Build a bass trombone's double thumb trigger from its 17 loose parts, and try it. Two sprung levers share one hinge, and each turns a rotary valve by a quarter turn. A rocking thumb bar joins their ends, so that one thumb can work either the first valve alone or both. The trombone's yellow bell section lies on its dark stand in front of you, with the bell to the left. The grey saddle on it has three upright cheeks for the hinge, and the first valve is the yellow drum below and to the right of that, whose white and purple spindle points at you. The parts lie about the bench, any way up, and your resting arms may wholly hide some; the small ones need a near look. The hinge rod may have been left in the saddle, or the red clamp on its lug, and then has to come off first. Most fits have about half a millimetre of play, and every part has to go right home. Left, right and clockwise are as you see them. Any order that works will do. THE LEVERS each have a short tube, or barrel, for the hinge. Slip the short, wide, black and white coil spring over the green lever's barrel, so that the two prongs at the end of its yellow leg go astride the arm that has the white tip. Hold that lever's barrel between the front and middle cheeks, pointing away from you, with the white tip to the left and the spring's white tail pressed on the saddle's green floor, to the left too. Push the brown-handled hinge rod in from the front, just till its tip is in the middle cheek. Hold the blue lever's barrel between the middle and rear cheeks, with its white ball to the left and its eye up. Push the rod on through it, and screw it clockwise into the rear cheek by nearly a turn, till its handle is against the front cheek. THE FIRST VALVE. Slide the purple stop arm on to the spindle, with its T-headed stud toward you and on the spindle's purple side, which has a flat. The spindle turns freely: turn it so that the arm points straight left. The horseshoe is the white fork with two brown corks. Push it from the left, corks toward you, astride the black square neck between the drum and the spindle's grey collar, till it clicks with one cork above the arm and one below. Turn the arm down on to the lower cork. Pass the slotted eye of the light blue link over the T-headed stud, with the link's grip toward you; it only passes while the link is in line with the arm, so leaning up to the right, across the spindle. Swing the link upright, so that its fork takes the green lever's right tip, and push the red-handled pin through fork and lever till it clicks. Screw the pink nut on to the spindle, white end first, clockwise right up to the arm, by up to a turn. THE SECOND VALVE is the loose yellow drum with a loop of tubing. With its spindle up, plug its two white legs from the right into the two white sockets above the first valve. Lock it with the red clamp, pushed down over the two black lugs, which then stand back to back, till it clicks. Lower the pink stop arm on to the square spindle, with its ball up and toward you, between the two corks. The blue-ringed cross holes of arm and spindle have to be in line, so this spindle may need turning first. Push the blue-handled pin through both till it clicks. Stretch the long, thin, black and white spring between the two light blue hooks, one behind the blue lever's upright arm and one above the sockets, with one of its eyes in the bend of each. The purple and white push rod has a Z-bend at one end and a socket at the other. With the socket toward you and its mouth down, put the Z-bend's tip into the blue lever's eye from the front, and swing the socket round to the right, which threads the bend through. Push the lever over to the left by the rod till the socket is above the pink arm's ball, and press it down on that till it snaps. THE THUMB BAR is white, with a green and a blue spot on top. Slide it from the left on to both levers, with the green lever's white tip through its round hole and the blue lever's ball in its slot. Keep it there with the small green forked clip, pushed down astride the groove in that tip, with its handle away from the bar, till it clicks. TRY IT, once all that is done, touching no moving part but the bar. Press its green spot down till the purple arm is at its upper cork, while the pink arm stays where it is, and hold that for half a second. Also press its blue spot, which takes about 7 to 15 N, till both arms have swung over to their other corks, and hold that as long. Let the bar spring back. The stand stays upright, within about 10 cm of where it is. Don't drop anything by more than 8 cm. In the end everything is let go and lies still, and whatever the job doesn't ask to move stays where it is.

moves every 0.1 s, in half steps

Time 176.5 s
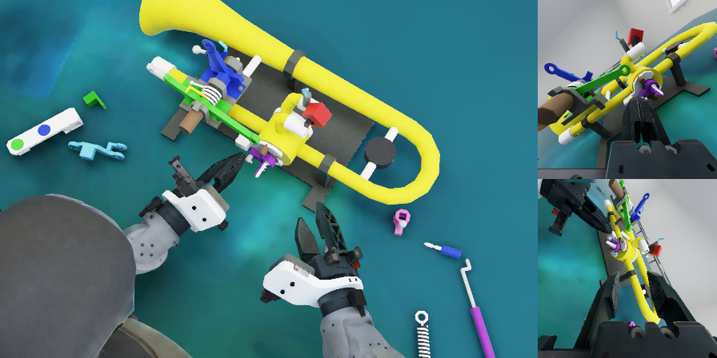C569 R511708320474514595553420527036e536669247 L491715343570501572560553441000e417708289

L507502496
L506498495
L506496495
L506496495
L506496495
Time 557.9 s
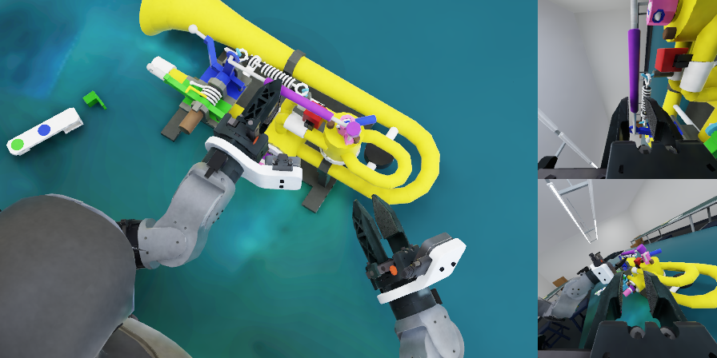C569 R527690318461484591577549541026e529682235 L504690354552499585500600502020e438702304

L492496484
L482494469
L471492456
L466492454
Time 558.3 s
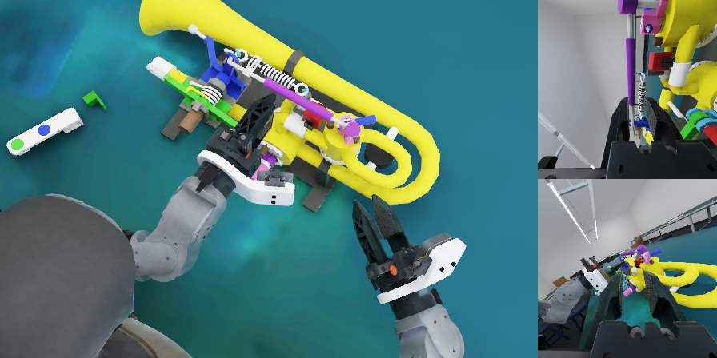C569 R527690318461484591577549541026e529682235 L501691349554501584499600500020e435704302

L447486475495498494500
L428486496486498489500
L416486511479498484500
L445486507485500487500e456496511
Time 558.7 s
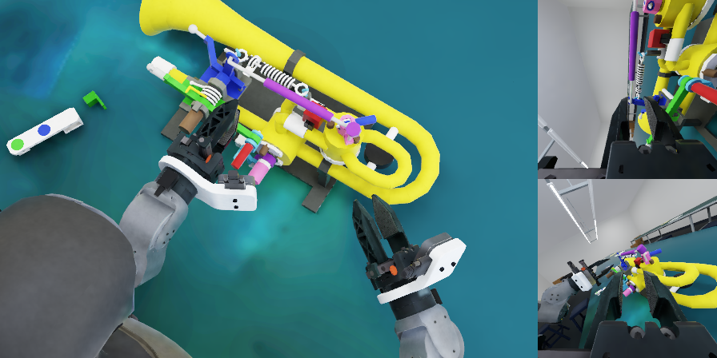C569 R527690318461484591577549541026e529682235 L489689347553506585503600491020e426705301

L447490511484500486500e456492511
L436496514479498486500
L418496519476498483500
L442492513482498487500
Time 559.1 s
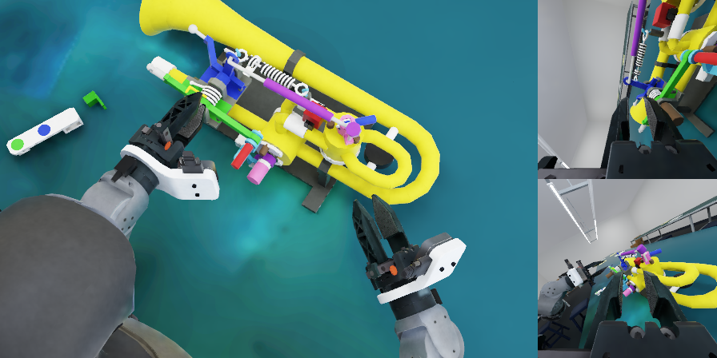C569 R527690318461484591577549541026e529682235 L479689349553512584510597479020e416704302

L444494513482498487500
L433500513479498484500
L420504515476498483500
L422500514475498481535
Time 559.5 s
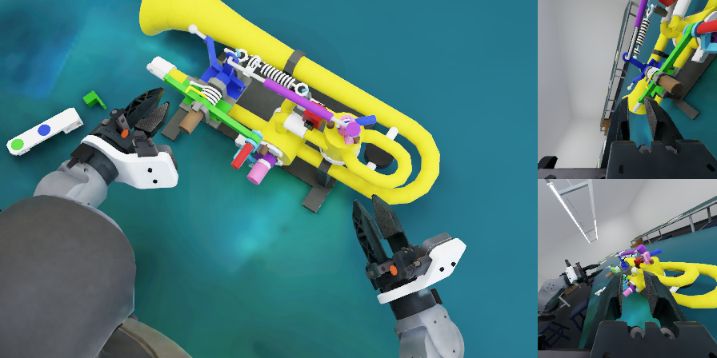C569 R527690318461484591577549541026e529682235 L467691351553521582519592465026e406701298

L423500516474498479535
L429500515478498482521e458492452
L429500515478498482500e468496449
L427504514475500481500
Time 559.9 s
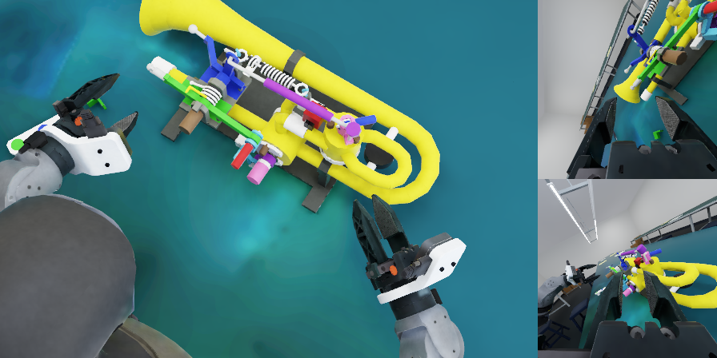C569 R527690318461484591577549541026e529682235 L454693353555529578529582450054e399700290

L433508513479498484500
L432512512477498485500
L428520509473498482500
L437520507477498485500
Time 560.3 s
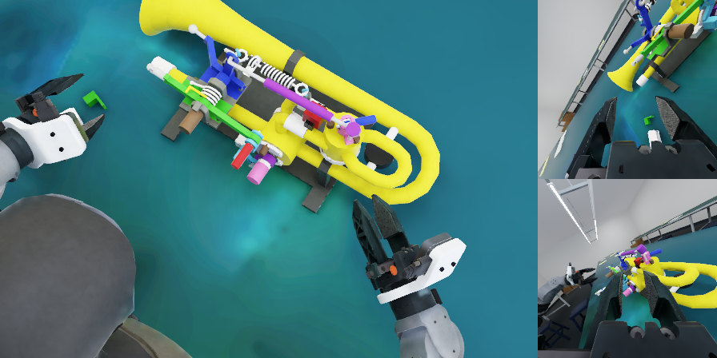C569 R527690318461484591577549541026e529682235 L443697355557535574537569438054e395699283

L437524507476498483500
L434532506471500483500
L442528505475498486500
L442528505474498484500
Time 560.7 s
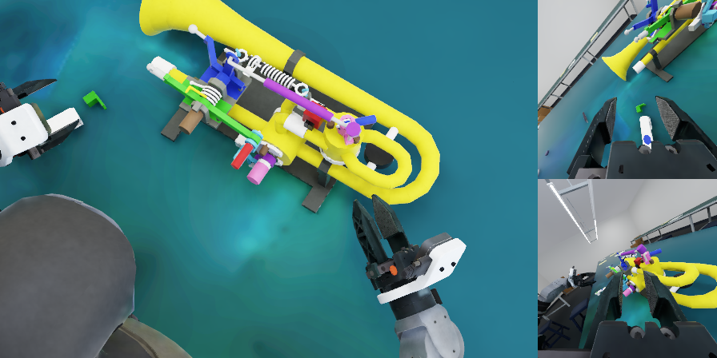C569 R527690318461484591577549541026e529682235 L433702356561541568544555428054e394698281

L438536502471498483500
L445532503475498486500
L446536500475498486500
L444542499471498483500
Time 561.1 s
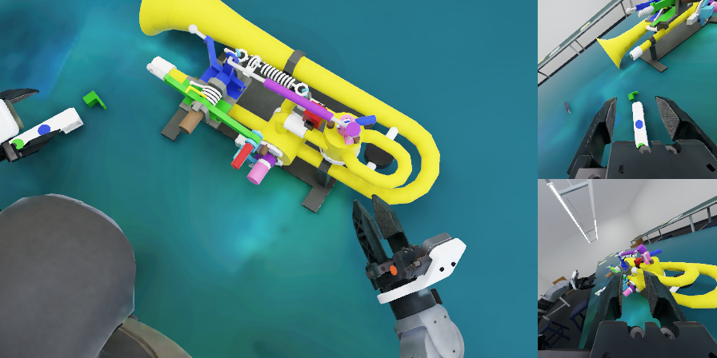C569 R527690318461484591577549541026e529682235 L425710355565546561548537421054e393697281

L451534500478498487500
L457534499478498487500
L462536496478498487500
L463538498478498487500
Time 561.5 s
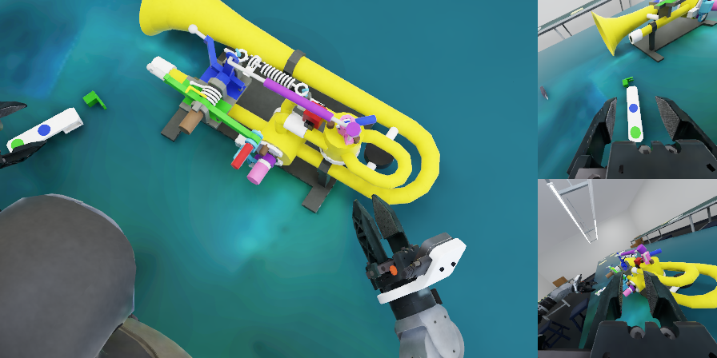C569 R527690318461484591577549541026e529682235 L418718355568549554552520417054e393697283

L472526498485498492500
L475520499487498493500
L478516500490500494500
L479514502492498493500
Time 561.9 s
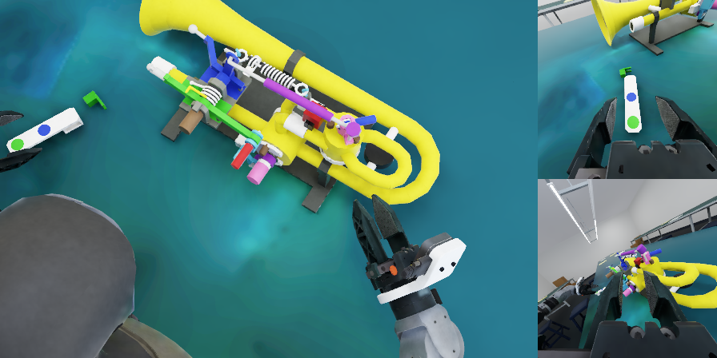C569 R527690318461484591577549541026e529682235 L415723354570550550553510416054e394697286

L479510499493498495500
L482506500494498496500
L483506502494500496500
L483504502
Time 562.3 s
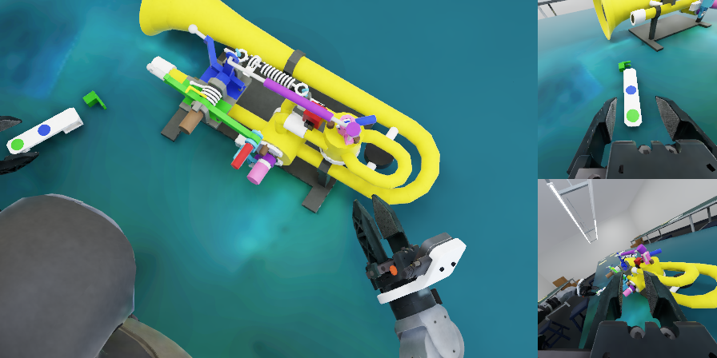C569 R527690318461484591577549541026e529682235 L414726354572551548553505415054e394697287

L481506503496498497500
L483500502
L488496504
L488490504
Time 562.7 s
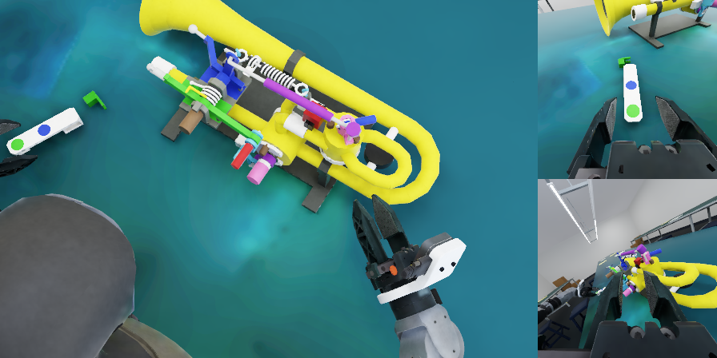C569 R527690318461484591577549541026e529682235 L413728354572551547553502415054e394697288

L489490505
L489490505
L491490504
L493490504
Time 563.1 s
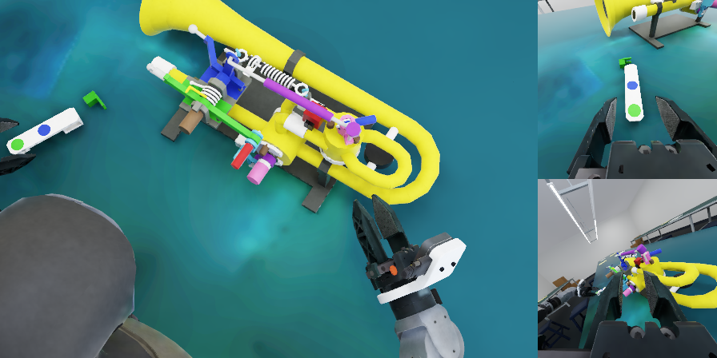C569 R527690318461484591577549541026e529682235 L412727354572551547553503415054e394696289

L495494503
L496496502
hold
hold
hold
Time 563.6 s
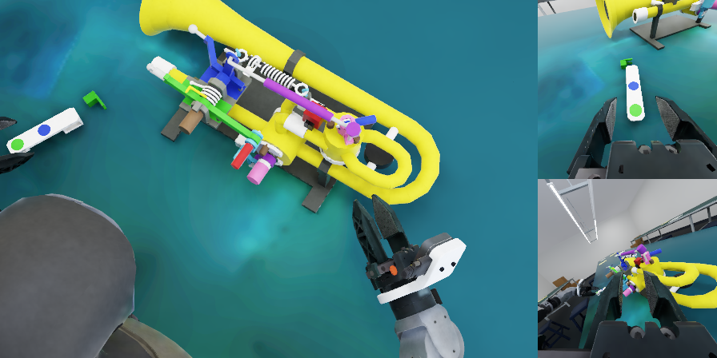C569 R527690318461484591577549541026e529682235 L412726354572551547553503415054e394696289

L515514513492500497486
L532526524487500496486
L539534525487500497492
L533536517490500503500
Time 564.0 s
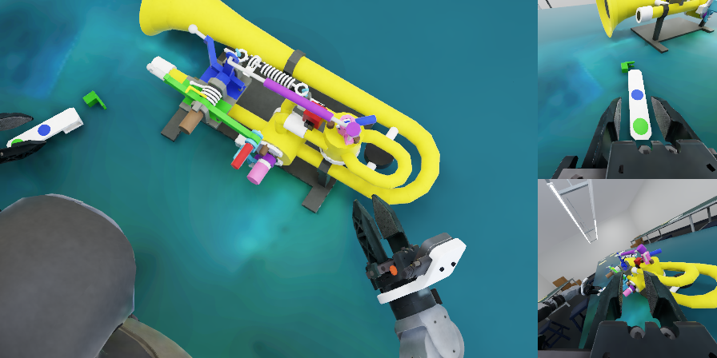C569 R527690318461484591577549541026e529682235 L416729358573551546554498416040e396697293

L521526507
L512516501
L505510497497500499468
L506506499499500498468
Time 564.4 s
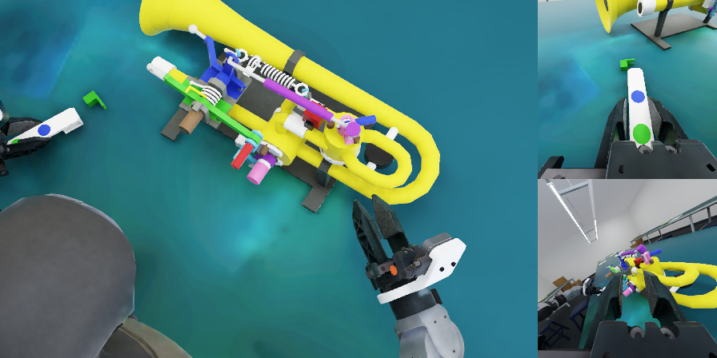C569 R527690318461484591577549541026e529682235 L417731359572552545554497416025e397697294

L506506499500500500482
L506506499500500500485
L506504499498500501485
L505504497497502499485
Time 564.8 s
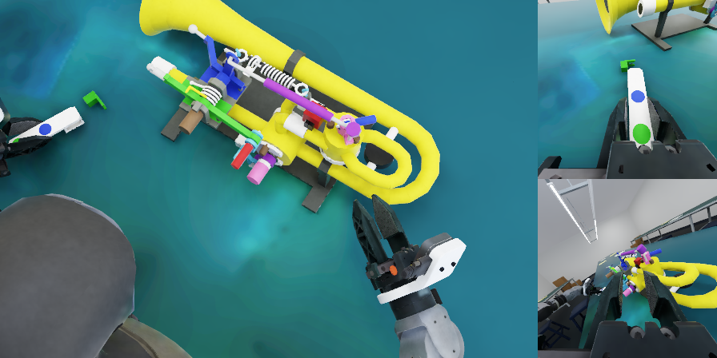C569 R527690318461484591577549541026e529682235 L418731359572552545554498416024e397697294

L504482498
L501460497
L499438498
L498422505
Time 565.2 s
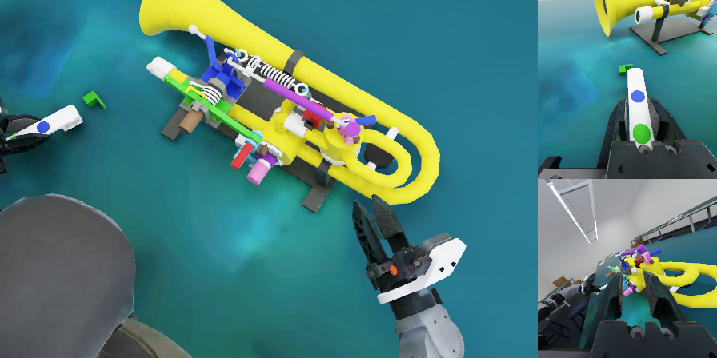C569 R527690318461484591577549541026e529682235 L418726358572553544554496416024e395696293

L499444507
L500470504
L497486504
L496486504
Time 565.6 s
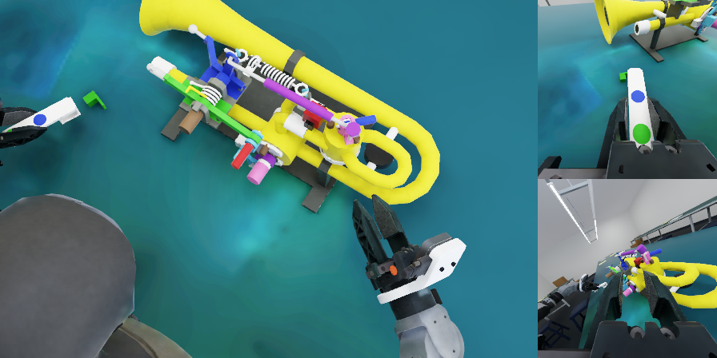C569 R527690318461484591577549541026e529682235 L419722359573553544554495416024e394695292

L496488504
L496488504
L497490504
L498494501
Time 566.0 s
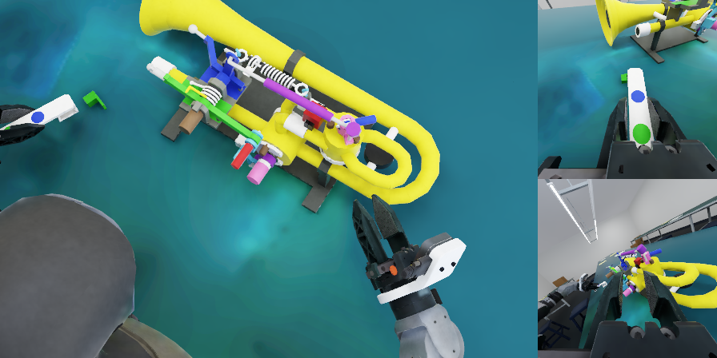C569 R527690318461484591577549541026e529682235 L418721359573552544554496416024e394695292

hold
hold
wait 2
L517456507507494492490
L536410513514488484490
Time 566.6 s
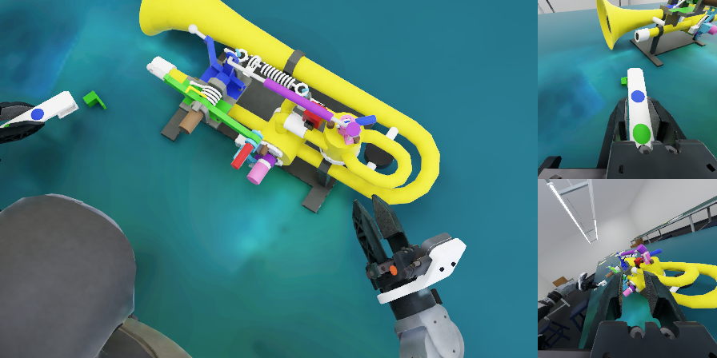C569 R527690318461484591577549541026e529682235 L419719359573551545554497416024e394695292

L555384521517484476490
L567388522513482473490
L582406530510476479490
L594424536505470484490
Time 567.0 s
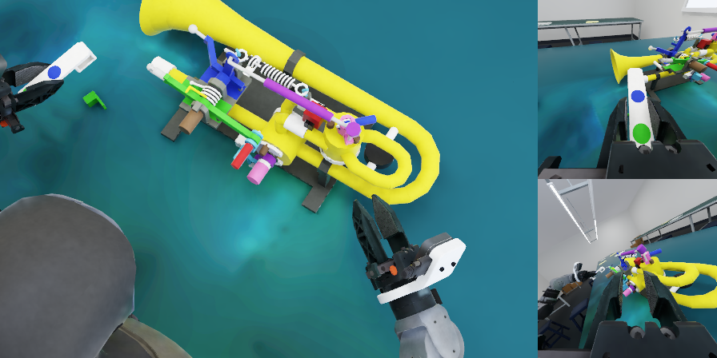C569 R527690318461484591577549541026e529682235 L432696366572534561565497424024e398697296

L590458533499466498490
L582486530496466509490
L557504521493472513490
L552512528495476521490
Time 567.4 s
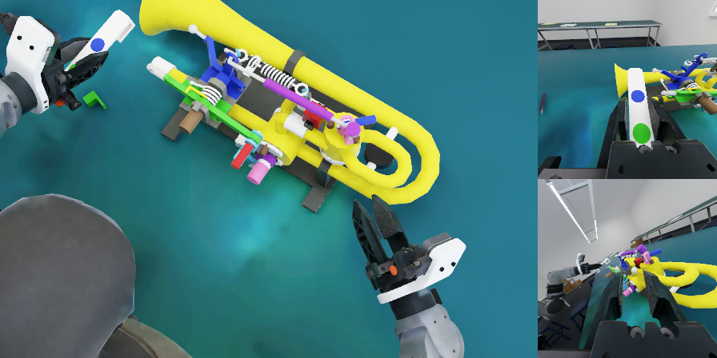C569 R527690318461484591577549541026e529682235 L446691371559535573578499437024e409699305

L554512536496478524490
L553510534498482523490
L547516528497488521490
L541514524499492521490
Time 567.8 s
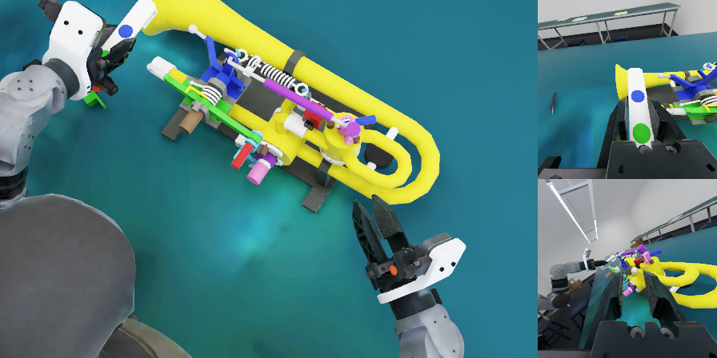C569 R527690318461484591577549541026e529682235 L454692377547542577583509445024e417697312

L540510522500494518490
L533508517500496513490
L530508505500498509490e516492510
L526506498e511498504
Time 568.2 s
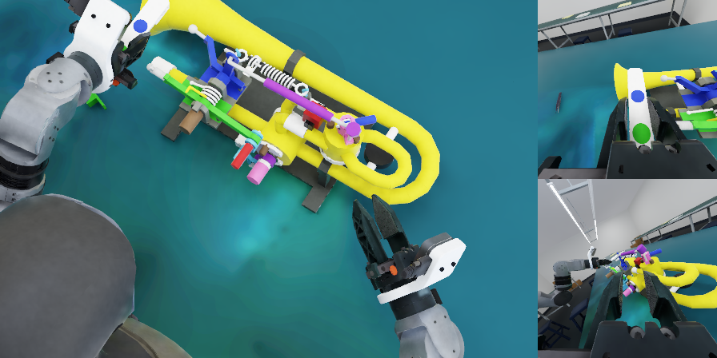C569 R527690318461484591577549541026e529682235 L458694379541546579584515448024e421695314

L531504491
L528500493
L527500491
L527500491
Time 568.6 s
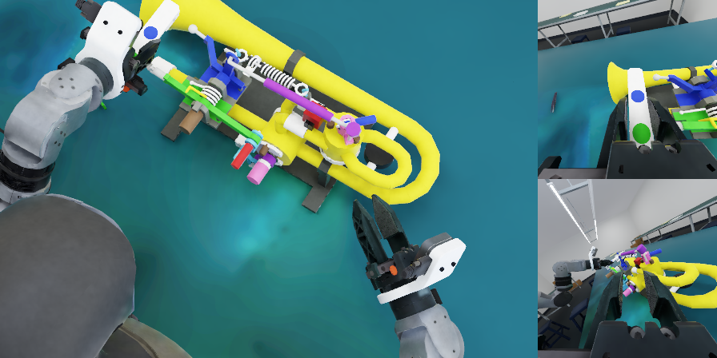C569 R527690318461484591577549541026e529682235 L461695378541546578584515447024e422696314

L523498493
L518498496
L513496498
L511496499
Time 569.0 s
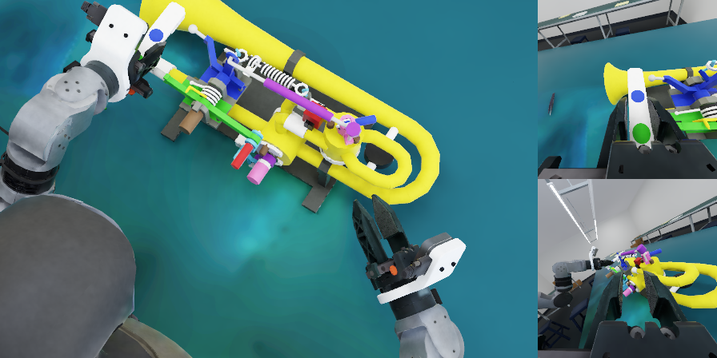C569 R527690318461484591577549541026e529682235 L462695377542546578583514447024e423696314

L511496499
L509494500
L511494499
L509494500
L506496499
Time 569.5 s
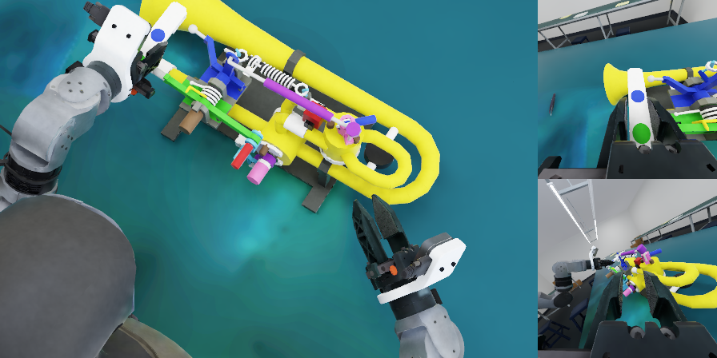C569 R527690318461484591577549541026e529682235 L463695377542546578583515447024e424697314

L506496499
hold
hold
hold
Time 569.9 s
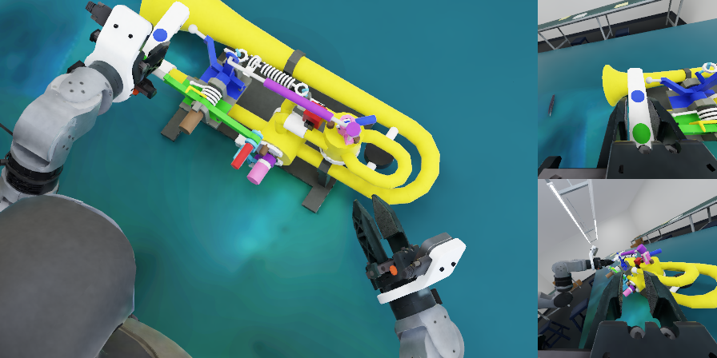C569 R527690318461484591577549541026e529682235 L463695377542546578583515446024e424696314

hold
L498498501503500501490
L496496502507500501490
L500496500507500501490
L504500498
L506502495
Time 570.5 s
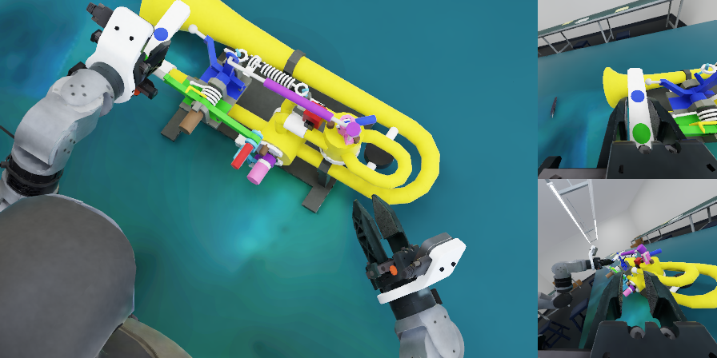C569 R527690318461484591577549541026e529682235 L464694377542543580583517447024e424697313

L510504493
L508504494
L509508491
L513508489
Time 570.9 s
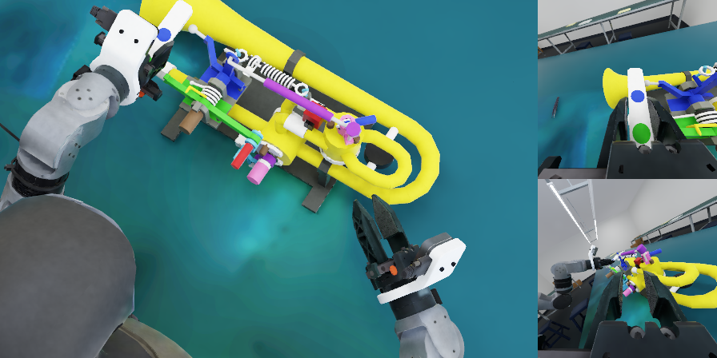C569 R527690318461484591577549541026e529682235 L465694376541542581584518448024e426698313

L516508487
L514510488
L513510489
L514510488
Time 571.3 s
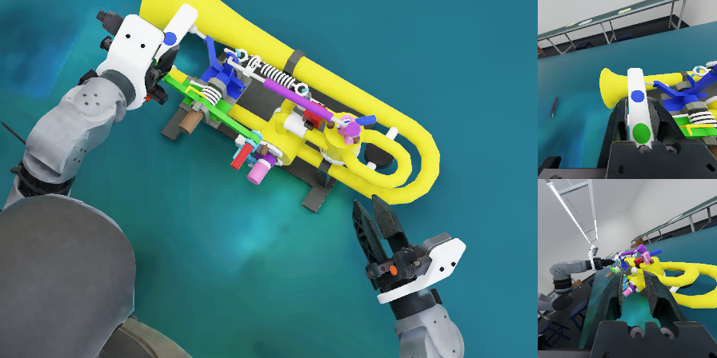C569 R527690318461484591577549541026e529682235 L467694375540542582584518449024e427698312

L518510487
L520510486
L521510485496506500490
L525510483496508500490
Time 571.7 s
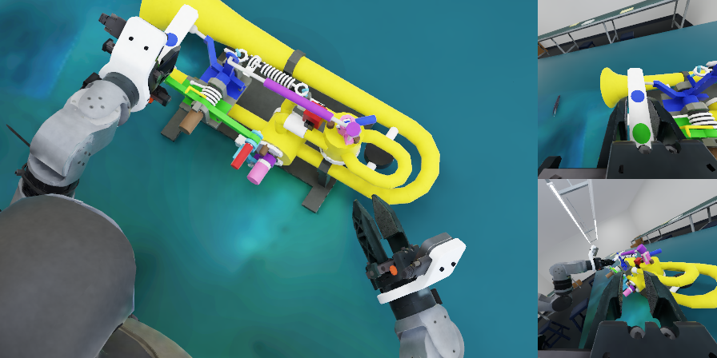C569 R527690318461484591577549541026e529682235 L467694375538542583585519451024e428699312

L529510481495510498490
L527510482495512498490e496500502
L527510482495512498490e496498502
L530510480494514496490
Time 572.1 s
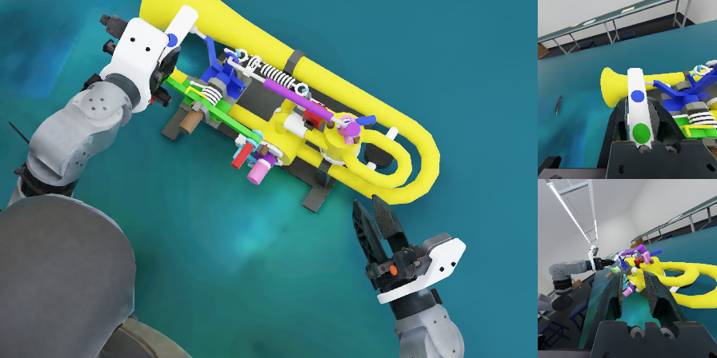C569 R527690318461484591577549541026e529682235 L467694375537542583585521452024e428698312

L527510482494512496490
L527510482494512496490
L527510482494512496490
L527510482494512496490
L527510482494512496490
L521510485494512496490
L516508487494512496490
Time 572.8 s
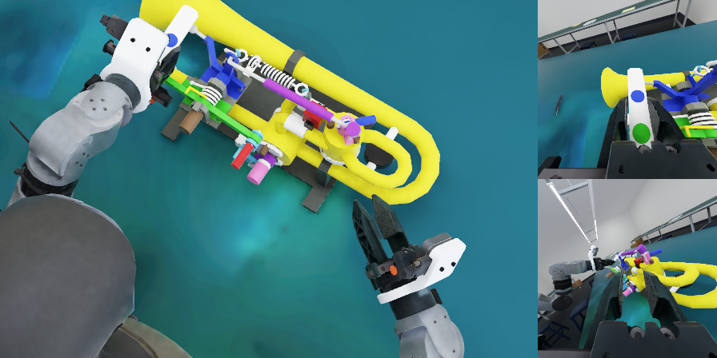C569 R527690318461484591577549541026e529682235 L467694375537542583585520452024e428698312

L514508488496514496490
L511508490496512496490
L508506494496510496490
L506504495496510497490
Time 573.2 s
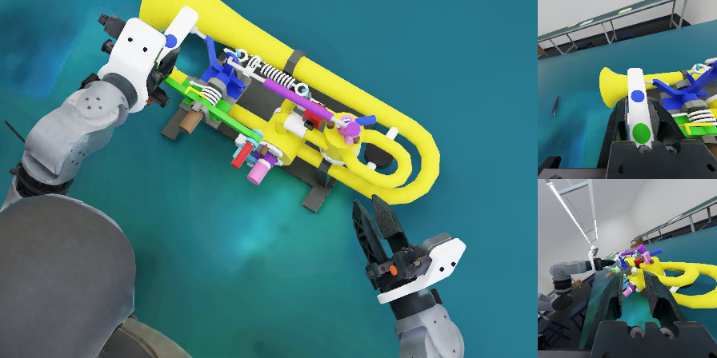C569 R527690318461484591577549541026e529682235 L467695375540542582584519449024e426698312

L503504496498508496490
L499504498498506496490
L497504499
L504506494497506499490
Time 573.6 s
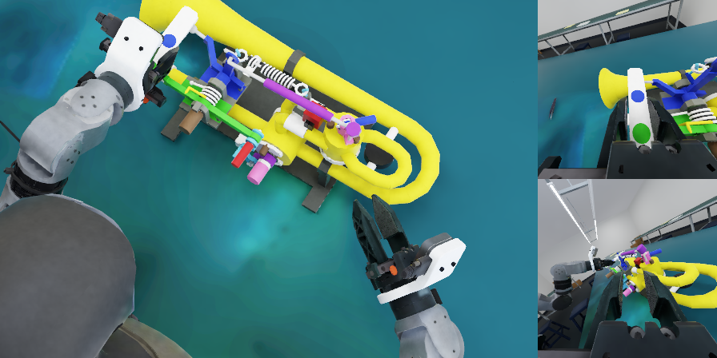C569 R527690318461484591577549541026e529682235 L466695375542541581583518447024e425698312

L509510491497506499490
L509510491497506499490
L510508493
L511508495497504499490
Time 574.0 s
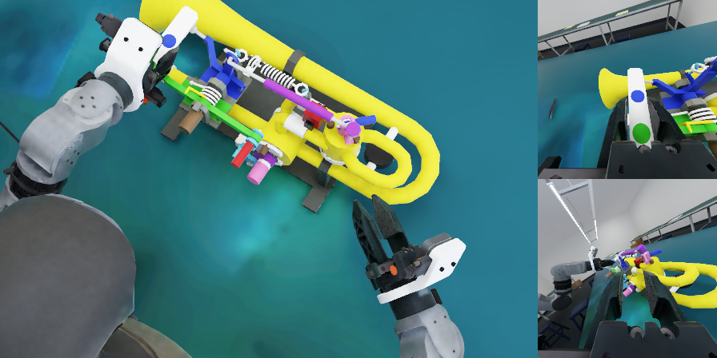C569 R527690318461484591577549541026e529682235 L466695375542541581583519447024e424698312

L511506495497504499490
L511502495e492494506
L507500492e489494505
L508500489496506497490
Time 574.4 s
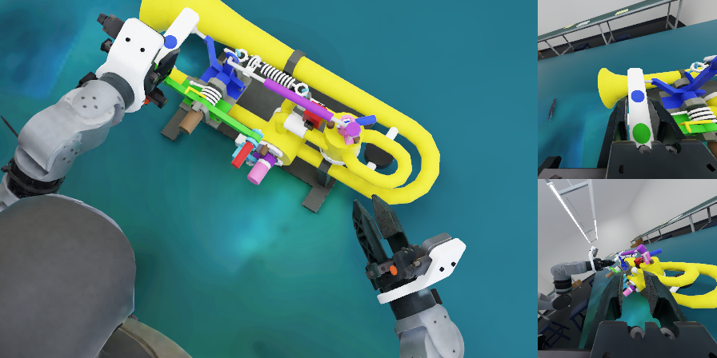C569 R527690318461484591577549541026e529682235 L467695374542542581583519447024e423698312

L506502490496504497490
L506504490
L507504492
L509504496
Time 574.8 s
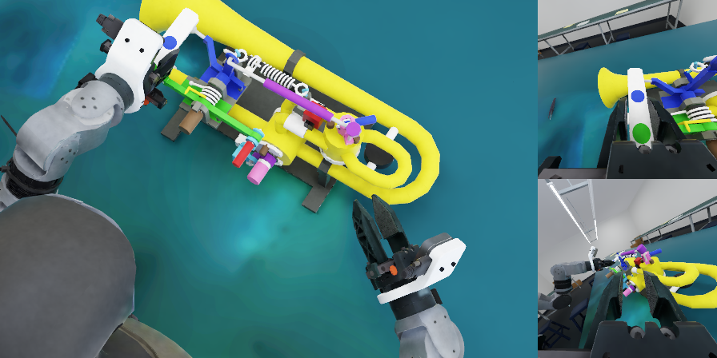C569 R527690318461484591577549541026e529682235 L467695374542542580583519447024e423698312

L513506491
L517506489
L519506488499502498490
L521506485
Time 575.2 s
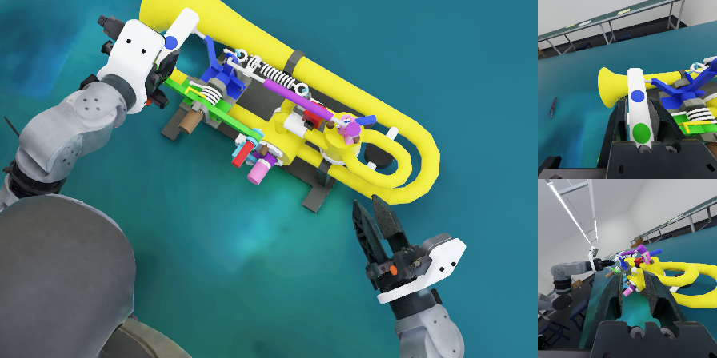C569 R527690318461484591577549541026e529682235 L467695374540541582584519449024e424698312

L523506484497506499490
L527508482496510497490e496498502
L527508482495512498490e494498501
L529510481494514496490
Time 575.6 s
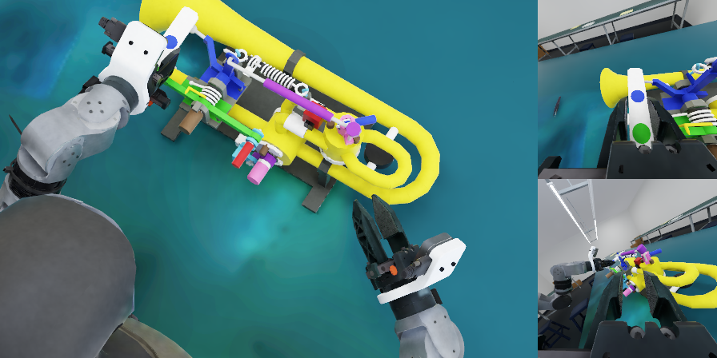C569 R527690318461484591577549541026e529682235 L467695374538540583585521451024e424698312

L527510482494512496490
L527508482493512495490
L525508483493512495490
L525508483494512496490
L527510482494512496490
L527510482494512496490
L521508485493512495490
L516506487491514496490
L513506491491514496490
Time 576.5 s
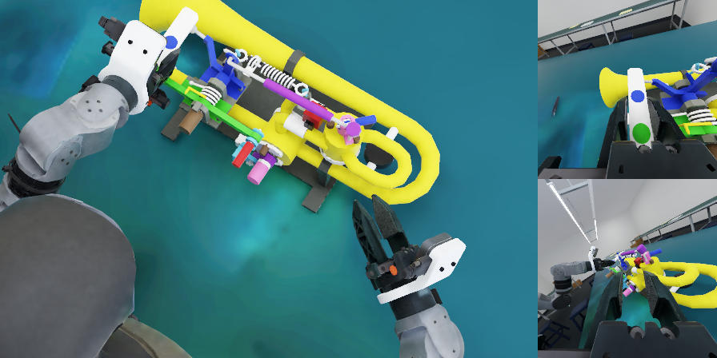C569 R527690318461484591577549541026e529682235 L467695374540541582584520449024e423698313

L512506492491512496490
L508504494491510496490
L504504496493508495490
L500502500494506496490
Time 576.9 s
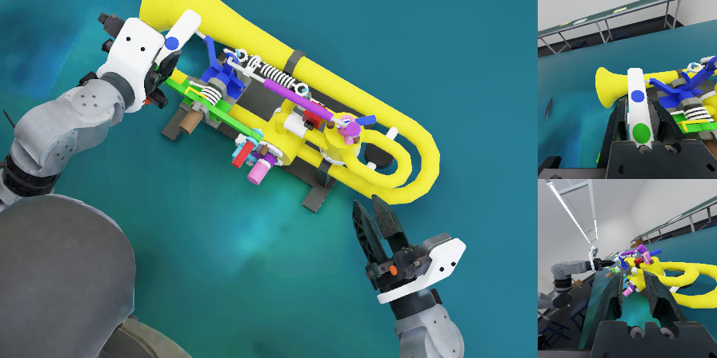C569 R527690318461484591577549541026e529682235 L467695374544543579582517445024e422697313

L495500503495504498490
L491500504495504498490e479488508
L495500503e483490506
L500502500
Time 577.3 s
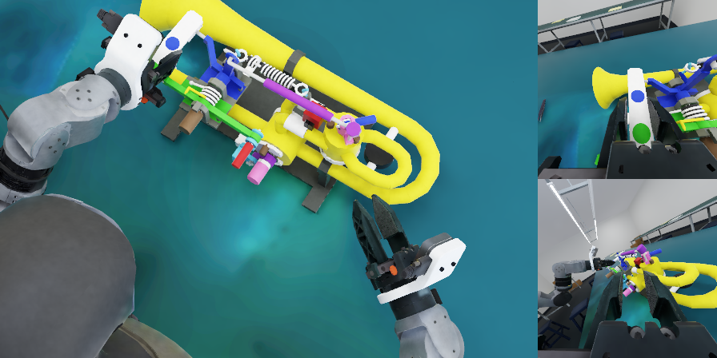C569 R527690318461484591577549541026e529682235 L468695374547545576580514442024e420695314

L501502497
L504502496
L508504494
L512504492500498500490
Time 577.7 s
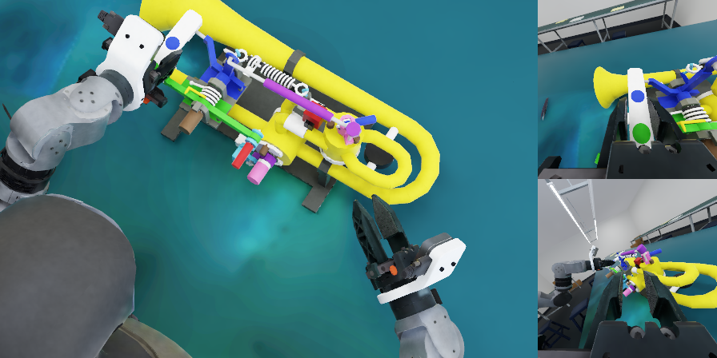C569 R527690318461484591577549541026e529682235 L468695374545544578582515444024e421696314

L513506489
L514506488501498502490e502500499
L516506487498502501490e496498502
L520508486496508497490
